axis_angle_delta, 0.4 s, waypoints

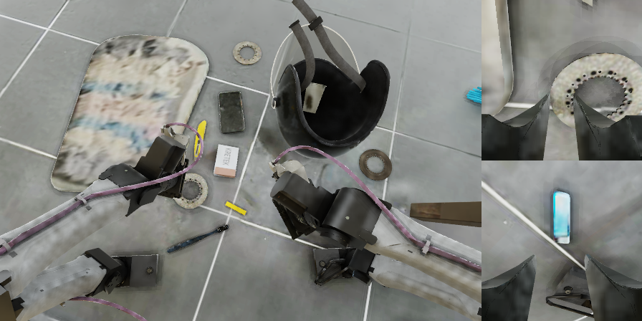R 111 -153 96, 22 12 -97, 45 -89 -1, 50. L 218 162 36, 36 -13 -92, -26 -97 4, 24. Camera 66 3 728, 30 -3 -95, -3 -100 2

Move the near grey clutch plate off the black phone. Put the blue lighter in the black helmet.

right position: -0.7 -0.5 -0.8; rotation: -0.15 0.99 -0.03 0.3; gripper: 5.0
left position: 0.0 0.2 -1.2; rotation: 0.69 0.49 0.53 2.0; gripper: 0.0
